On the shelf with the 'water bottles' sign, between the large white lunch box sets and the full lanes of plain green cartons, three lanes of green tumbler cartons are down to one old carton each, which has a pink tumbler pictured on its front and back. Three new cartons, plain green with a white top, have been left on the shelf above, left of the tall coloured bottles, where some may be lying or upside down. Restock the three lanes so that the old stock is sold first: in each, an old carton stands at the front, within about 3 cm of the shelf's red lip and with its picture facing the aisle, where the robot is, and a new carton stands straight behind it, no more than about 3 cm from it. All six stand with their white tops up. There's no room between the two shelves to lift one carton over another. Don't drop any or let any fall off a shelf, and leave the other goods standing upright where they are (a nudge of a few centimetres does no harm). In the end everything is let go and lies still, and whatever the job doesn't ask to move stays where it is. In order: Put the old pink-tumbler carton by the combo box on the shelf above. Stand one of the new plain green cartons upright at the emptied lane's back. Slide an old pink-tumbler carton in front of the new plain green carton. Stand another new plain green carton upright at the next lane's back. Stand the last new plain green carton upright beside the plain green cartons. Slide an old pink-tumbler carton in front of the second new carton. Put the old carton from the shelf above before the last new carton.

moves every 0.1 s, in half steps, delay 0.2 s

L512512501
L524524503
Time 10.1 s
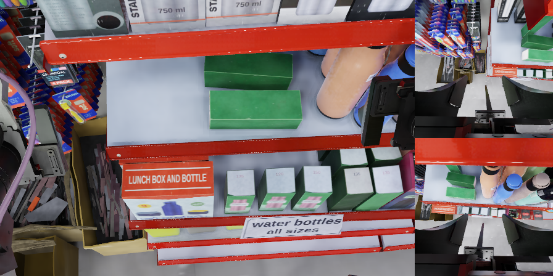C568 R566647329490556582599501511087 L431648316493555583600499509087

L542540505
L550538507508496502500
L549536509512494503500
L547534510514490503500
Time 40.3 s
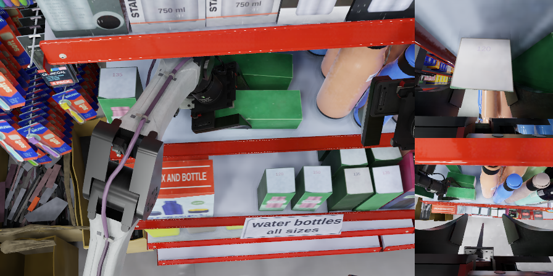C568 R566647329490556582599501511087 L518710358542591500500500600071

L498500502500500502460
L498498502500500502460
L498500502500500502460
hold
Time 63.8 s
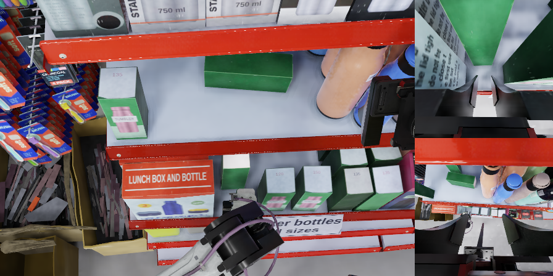C568 R566647329490556582599501511087 L517786326499538593600500501032

L511460451494500507500
L526464459486506509500
L537468461481512512500
L549474466477516513500
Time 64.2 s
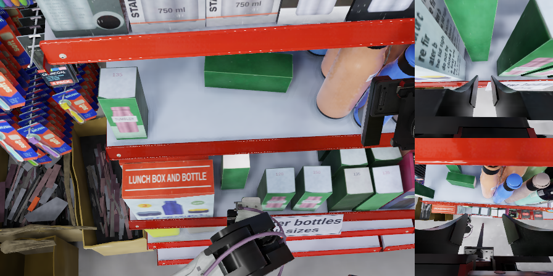C568 R566647329490556582599501511087 L521779320500540592600498500032

L554482467474518515500
L537496471479514514500
L536500475483512511500
L533500479488510510500
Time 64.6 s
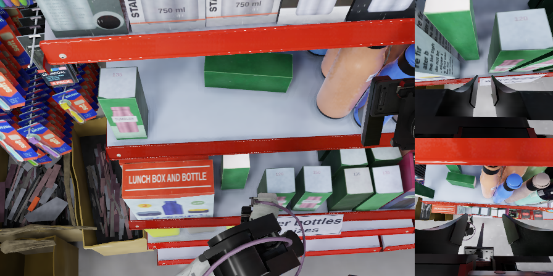C568 R566647329490556582599501511087 L530774318505548588600499494032

L533498483490508508500
L536492487495506505500
L531490488497506505500
L529488490499504504500
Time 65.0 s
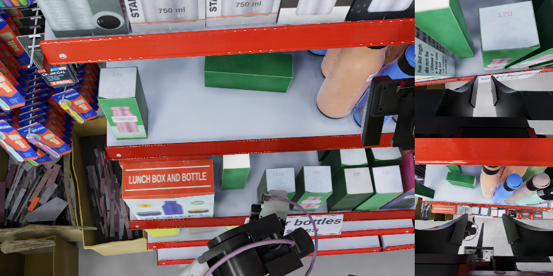C568 R566647329490556582599501511087 L534775318507552585600501492032

L523490489
L518490492505504503500
L517490496510504502500
L515490497512504501500
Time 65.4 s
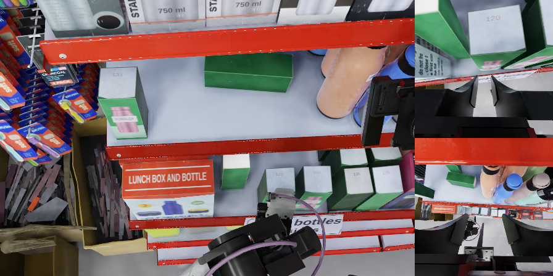C568 R566647329490556582599501511087 L537774318507552585600500491032

L512492501514502501500
L506498501516502503500
L500504500515502507500
L495510497514502509500
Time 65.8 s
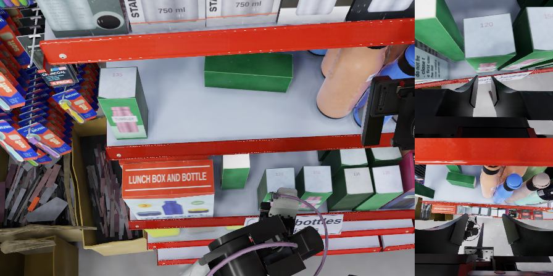C568 R566647329490556582599501511087 L540772319510548587600497491032

L490516492512500511500
L486518489510500512500
L488518487508500512500
L488516487506502511500
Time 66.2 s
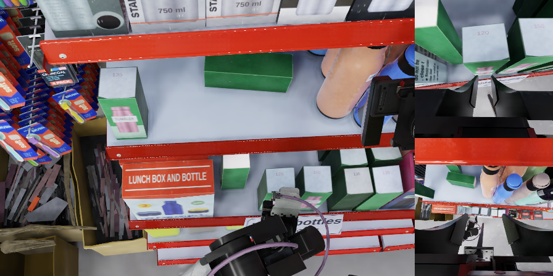C568 R566647329490556582599501511087 L541771321510545589600497491032

L487518487504502511500
L487516487502502509500
L490510492503500507500
L493504496
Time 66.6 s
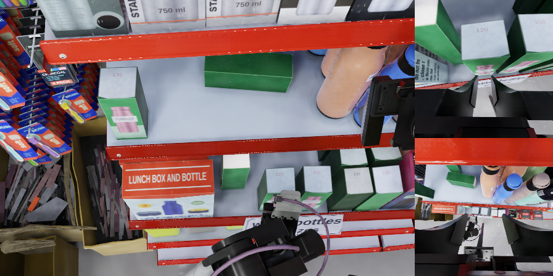C568 R566647329490556582599501511087 L540773319509543590599500490032

L494502499
hold
hold
L498504498
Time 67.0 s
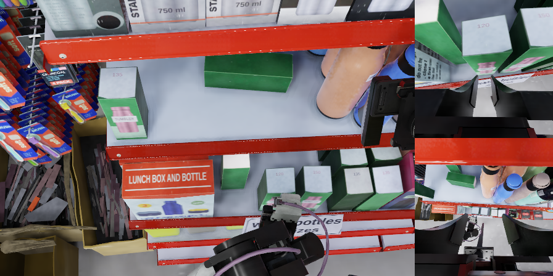C568 R566647329490556582599501511087 L540773319508542590599501490032

L498504500
L498502500
L498502498
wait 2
L500500500498500500540
L500500500498500500540
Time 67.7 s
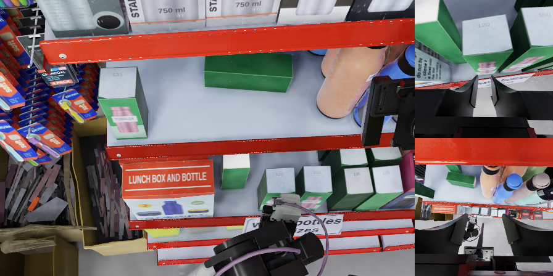C568 R566647329490556582599501511087 L539773319508542590599501490032

L498500500498500500540
L498500500498500500517
L498500500498500500510
hold
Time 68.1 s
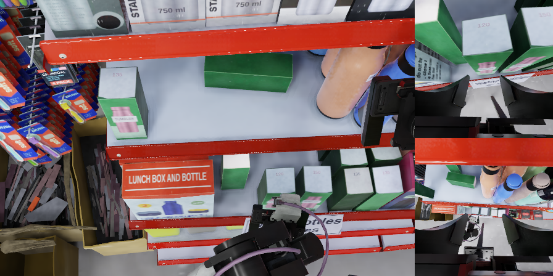C568 R566647329490556582599501511087 L539773319508542590599501490086

hold
hold
L502502509498502502500
L506506518
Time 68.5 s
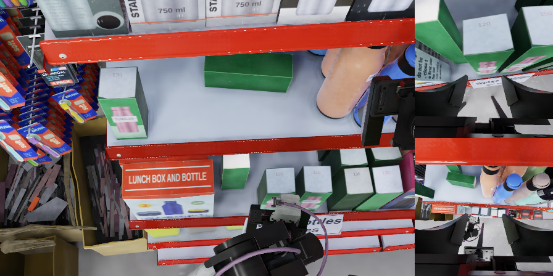C568 R566647329490556582599501511087 L539773319508543590599502490086

L511506525
L513504536500504498500
L510508539
L504512538
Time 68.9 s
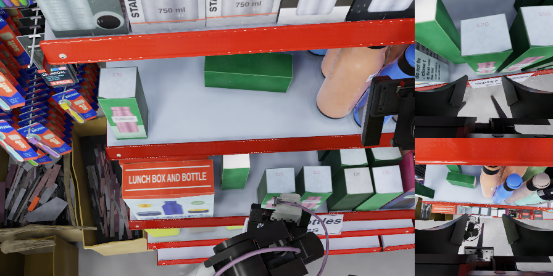C568 R566647329490556582599501511087 L540773320509543590599501489086

L508510530
L514504528
L516500528
L514500530
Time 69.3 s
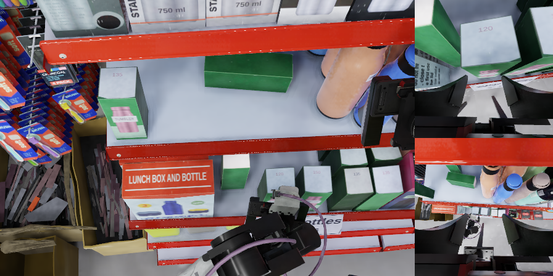C568 R566647329490556582599501511087 L539775324509544589599503489086

L510502531503500497500
L508502528
L509502523
L508502518
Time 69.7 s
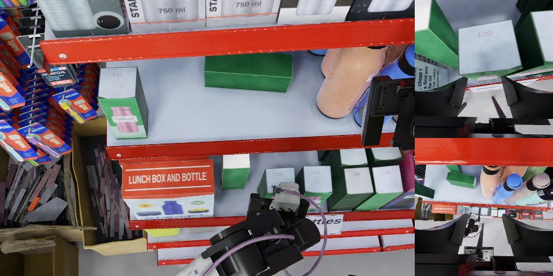C568 R566647329490556582599501511087 L539776326509544589599502490086

L509502514
L509502514
L509500514
L509500514
L508500512
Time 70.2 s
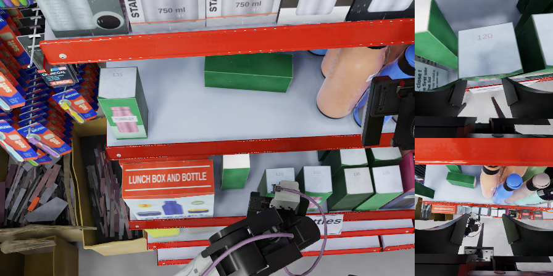C568 R566647329490556582599501511087 L540776327509544589599502489086

L504498509
L505498505
L503498503
hold
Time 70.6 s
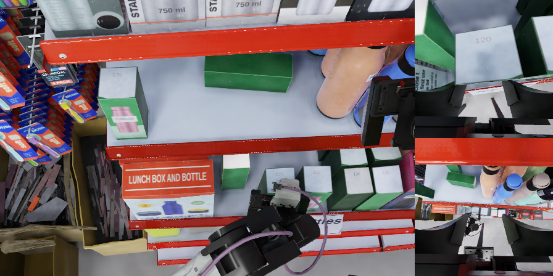C568 R566647329490556582599501511087 L540776328509543590599502489086

hold
hold
hold
L498500500500498502460
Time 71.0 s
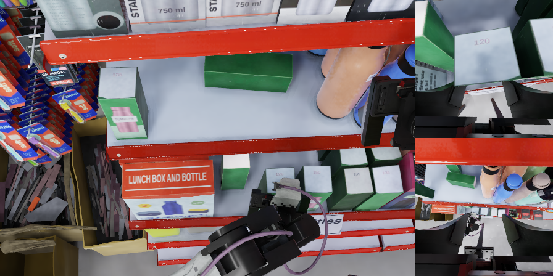C568 R566647329490556582599501511087 L541776328510543590599501489086

L500500500500498500460
L498500500500498502460
L498500500500498502460
L498500500500498502460
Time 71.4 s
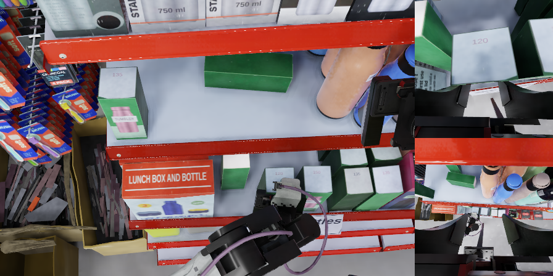C568 R566647329490556582599501511087 L541776328510543590599501489065

L498500500500498502460
L495492497500494500490
L491484496502490500490
L481480492502482500490
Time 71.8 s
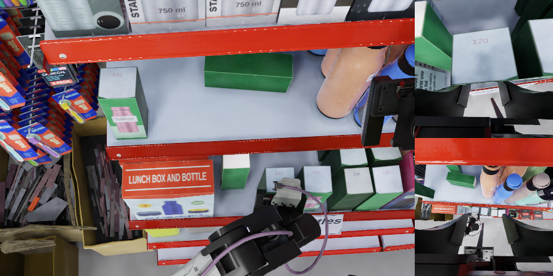C568 R566647329490556582599501511087 L541776329510543590599501489065

L472478488502474500490
L468472495502480498490
L469466499504490499490
L461464500504496499490
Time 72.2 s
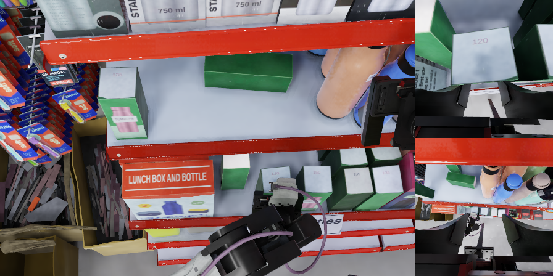C568 R566647329490556582599501511087 L539776328503543590600498497065

L457462501505498497490
L456460507505498495490
L456460513507498495490
L458460515508498493490
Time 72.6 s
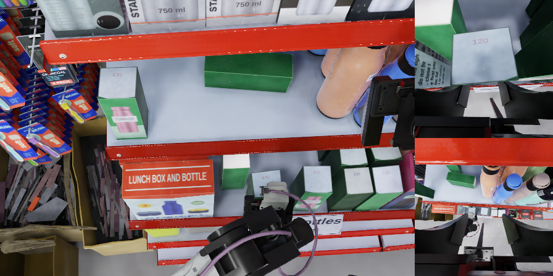C568 R566647329490556582599501511087 L531776326502543590600499498065

L462460514508500493490
L466460513508502493490
L471462512505502495490
L485462511505502495490
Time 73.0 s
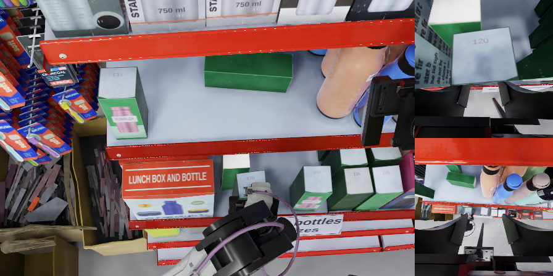C568 R566647329490556582599501511087 L522776326500543590600500500065

L494466511505502495490
L498472510505502497490
L496476509
L494478509
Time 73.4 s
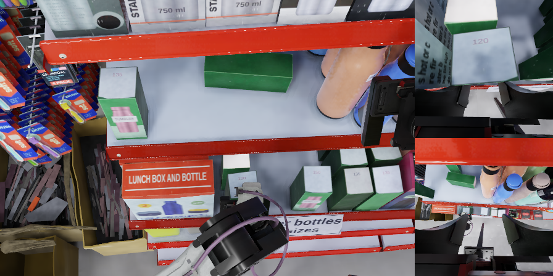C568 R566647329490556582599501511087 L519777326501544590600500499065

L492484507504500499490
L489488506
L487492503502500500490
L487494501
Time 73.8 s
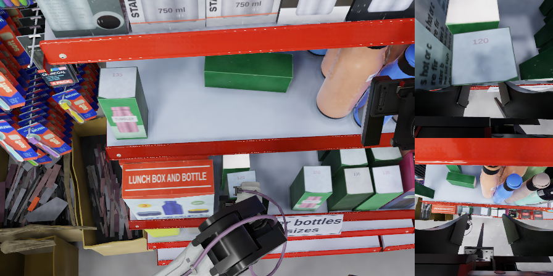C568 R566647329490556582599501511087 L518776326501544590600501499065

L487492501
L490492500
L490494500
L490492500
L490492500
L492492500
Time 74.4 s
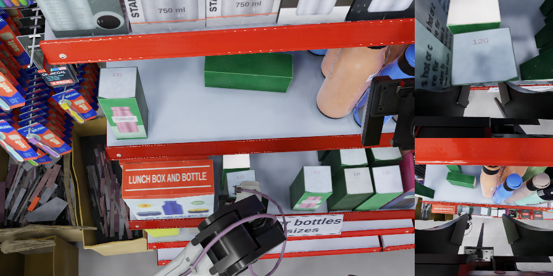C568 R566647329490556582599501511087 L518776326501544590600500499065

L496492501
L502494502
L503494503
L505494503
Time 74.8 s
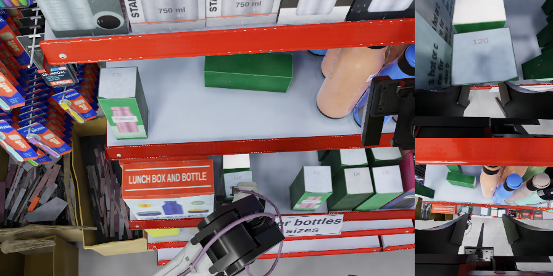C568 R566647329490556582599501511087 L516776326500544590600502499065

L505494503
L505494503
L505494503
L505494503
L503494503
L503496503
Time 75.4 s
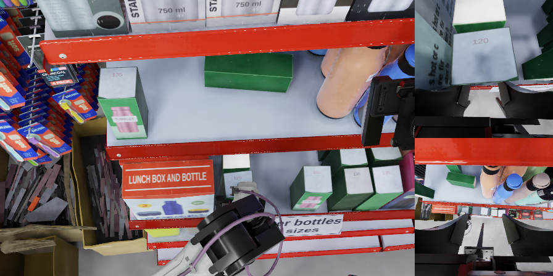C568 R566647329490556582599501511087 L516776326501544590600502499065

L503496503
L503496503
L502496502
L502496502
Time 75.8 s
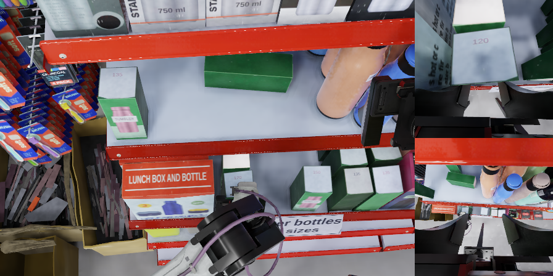C568 R566647329490556582599501511087 L516776326501544590600501499065

L502496502
L502496502
L502498502
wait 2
L502498500
L504498501500500500523
L502498500500500500523
L502498500500500500520
hold
L497504497
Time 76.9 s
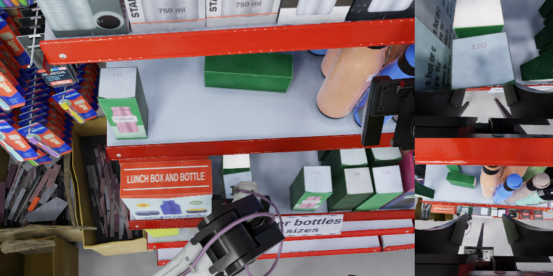C568 R566647329490556582599501511087 L517775327501542591600500499086

L497504497
L497504497
L496502489
L496502481
L496502472
L493502466
L491502459
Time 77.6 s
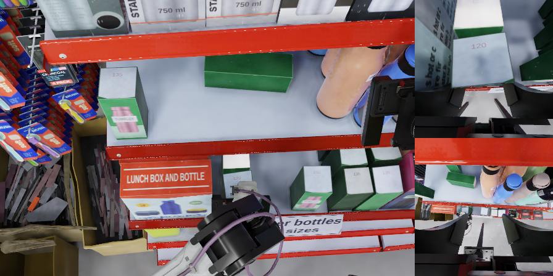C568 R566647329490556582599501511087 L517775326501542591600499499086

L491500457
L497496458
L499492459
L499484459
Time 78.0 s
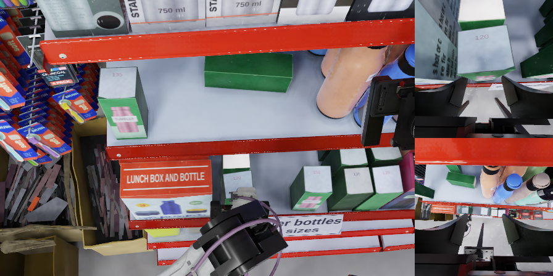C568 R566647329490556582599501511087 L516774322500543591600500500086

L495478456
L494468462
L495460468
L492448472497500505500
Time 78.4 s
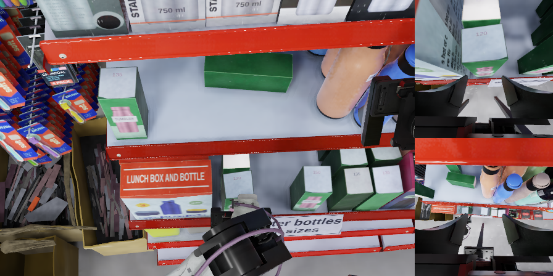C568 R566647329490556582599501511087 L516770317501542591600499499086

L490440469496500507500
L490434471496500509500
L491432474495498511500
L492434482495498511500
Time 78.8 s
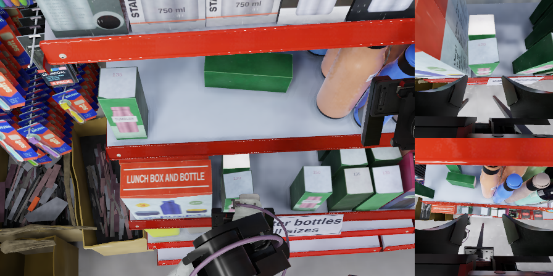C568 R566647329490556582599501511087 L517758315501542591600498500086

L488438489495498513500
L486442497495498513500
L483444502493496515500
L481444510493496515500
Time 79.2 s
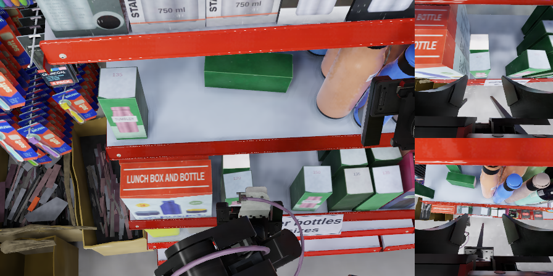C568 R566647329490556582599501511087 L520744316500540591600496502086

L482442518493494515500
L485440530494494511500
L488438534494496511500
L488438534494498511500
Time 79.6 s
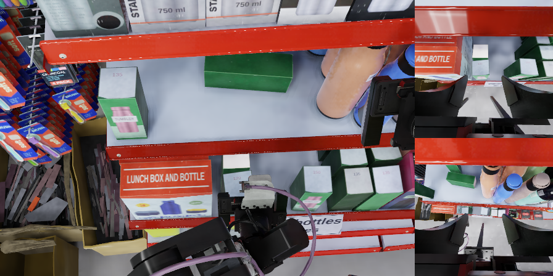C568 R566647329490556582599501511087 L519732320496541591600497505086

L490440535492498510500
L494442536492500510500
L496444538490502510500
L495448542490502510500
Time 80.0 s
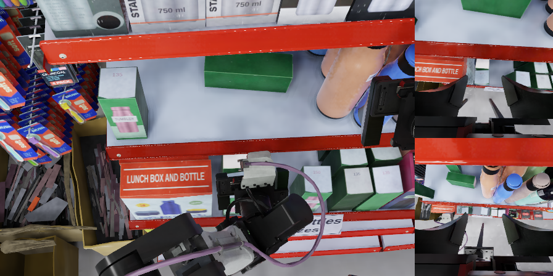C568 R566647329490556582599501511087 L518719327491540591599497511086

L494450544490502510500
L495452550490502508500
L497454553490502508500
L495456558490502508500
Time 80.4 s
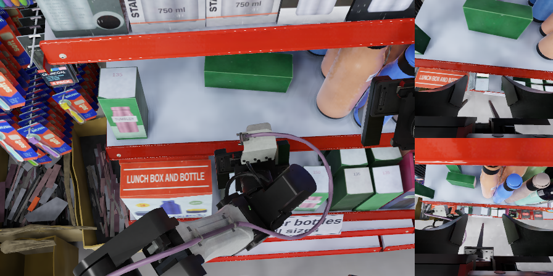C568 R566647329490556582599501511087 L516709336487540591599497515086

L497458561490502508500
L496464563490504508500
L496474565488504508500
L496486565488504510500
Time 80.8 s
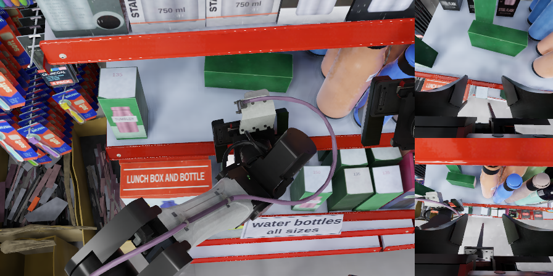C568 R566647329490556582599501511087 L515698348483539591598497519086

L496498567485504511500
L497512567485504513500
L496518567482504515500
L495518569483506513500
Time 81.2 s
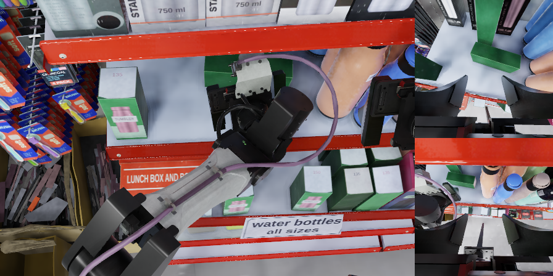C568 R566647329490556582599501511087 L512689360480538591597495523086

L495516571483506511500
L494518572483506511500
L496524573483508511500
L497532569484510509500
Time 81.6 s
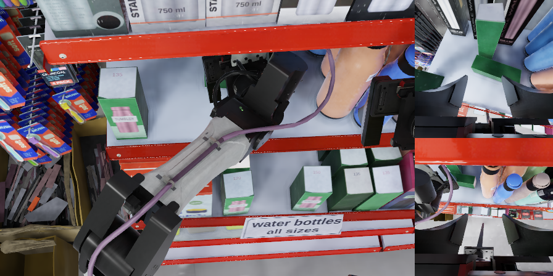C568 R566647329490556582599501511087 L509683372477538590596497526086

L499540559484510509500
L504544546484510507500
L508546539484512507500
L511550533485512505500
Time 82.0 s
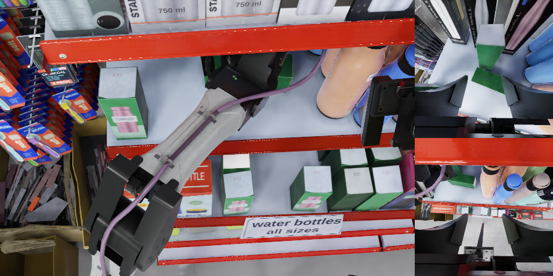C568 R566647329490556582599501511087 L506680383475538589596498528086

L512550531487512505500
L511550523487510505500
L514554520489510506500
L516554520489510504500
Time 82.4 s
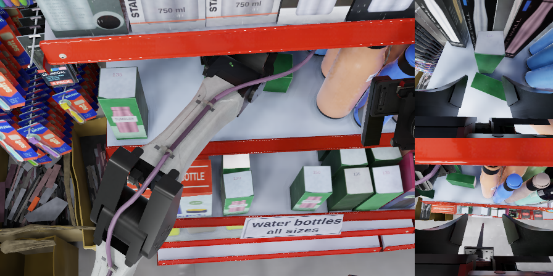C568 R566647329490556582599501511087 L505681387476539589596498527086

L515554524489510504500
L514550521491510502500
L512550521491508504500
L512552521491508504500
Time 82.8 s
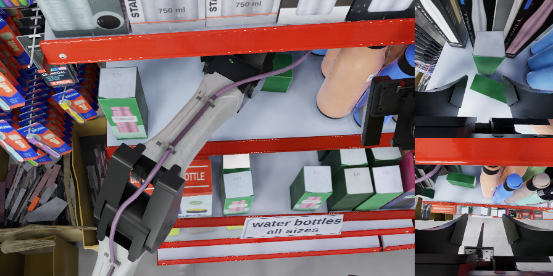C568 R566647329490556582599501511087 L505682389476540589596499526086

L514550520491508502500
L513550515491508502500
L514546511491510502500
L516544510491510502500
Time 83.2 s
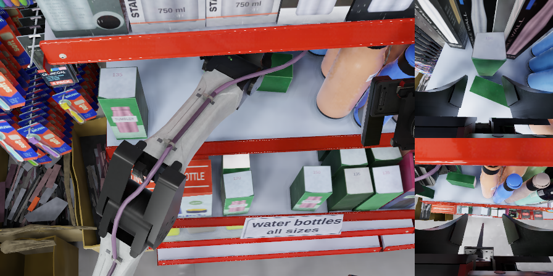C568 R566647329490556582599501511087 L505683391476540588596499527086

L516544510491510502500
L516544510491508502500
L512538509493508503500
L509524506496504501500
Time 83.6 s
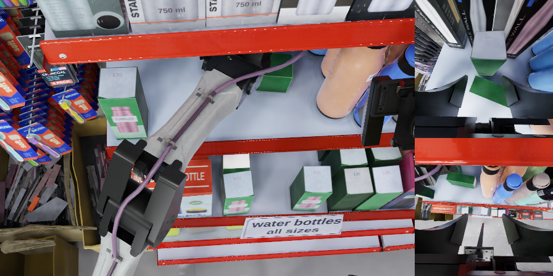C568 R566647329490556582599501511087 L506685391477541588597500525086

L503506503
L502496502
L500494500
hold
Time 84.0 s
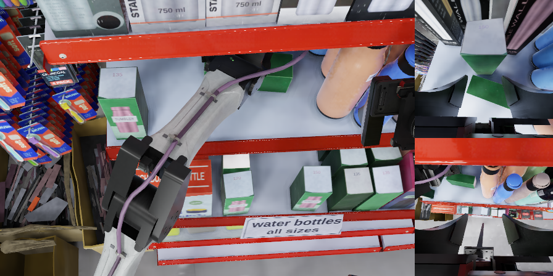C568 R566647329490556582599501511087 L507689392479543588597501523086

hold
L493506515498502502500
L485514530
L486518528
L485530523493502505500
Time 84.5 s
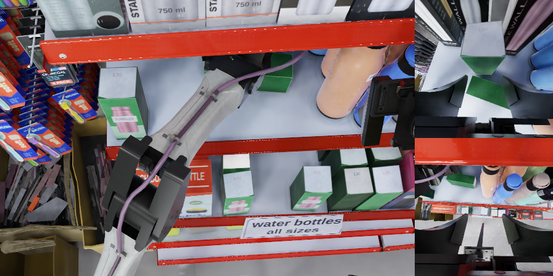C568 R566647329490556582599501511087 L507688394480542588597500522086

L492532519493504505500
L498526520493504503500
L498522510493504503500
L498520510495502503500
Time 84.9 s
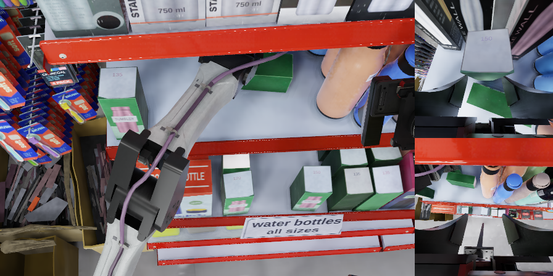C568 R566647329490556582599501511087 L504691399479543588598501522086

L496520507
L498520510
L499520506
L498516508498500502500
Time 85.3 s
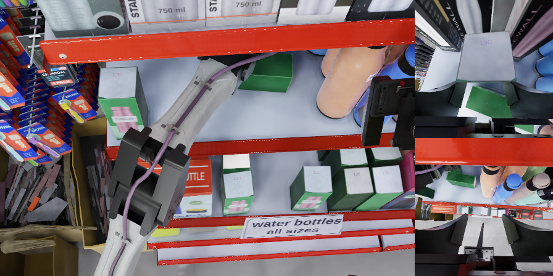C568 R566647329490556582599501511087 L504692401480543588598502522086

L500510510500498500500
L502508509
L501510504
L498512500
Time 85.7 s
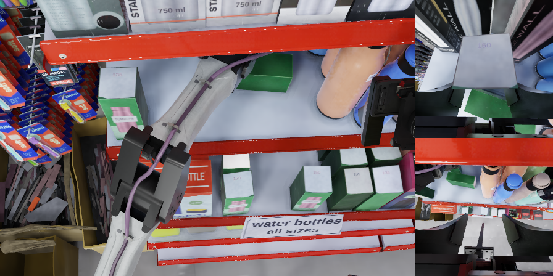C568 R566647329490556582599501511087 L504692403480542588598501522086

L497514495
L497514495
L497512497
L497512497
